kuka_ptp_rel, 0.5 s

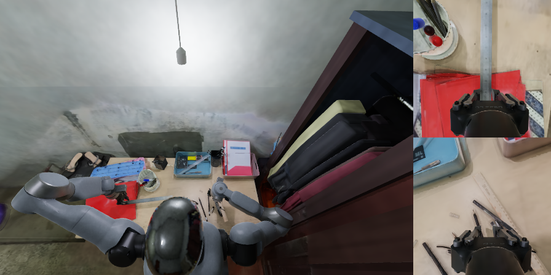R joints -38 43 -28 125 130 -11 87, 331 -129 41, 20 8 -98, -28 -95 -14, 25. L joints 98 40 -2 -110 -46 0 27, 282 455 71, 1 -9 -100, -99 -14 1, 26. Camera -62 -65 1238, 62 -2 -79, 0 -100 2

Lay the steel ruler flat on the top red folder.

R: PTP_REL {A1 15.25, A2 -1.92, A3 -18.08, A4 2.21, A5 10.92, A6 17.00, A7 -0.43}
R: GRIP(24.8)
L: PTP_REL {A1 -1.81, A2 -2.29, A3 7.81, A4 8.77, A5 3.36, A6 -9.62, A7 1.79}
L: GRIP(0.0)
